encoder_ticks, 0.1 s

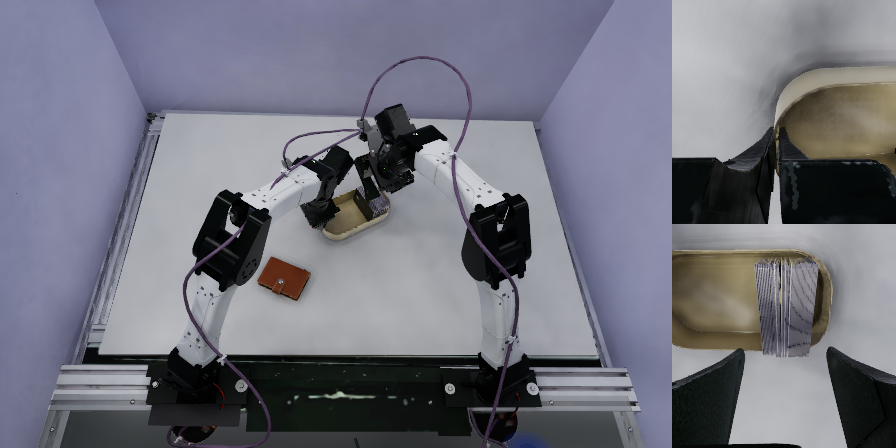R joints 25 126 113 -53 -6 -2, 438 -78 95, 32 27 -91, 49 -87 -9, 65. L joints -33 126 99 -51 -13 -62, 385 64 25, 29 8 -95, 49 -87 8, 2. Camera -165 54 957, 51 -3 -86, 1 -100 4
2329,3485,3335,1443,1977,2026,65,1675,3486,3176,1464,1905,1344,2

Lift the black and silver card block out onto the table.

2333,3523,3343,1475,1980,2031,65,1675,3486,3176,1464,1905,1345,0
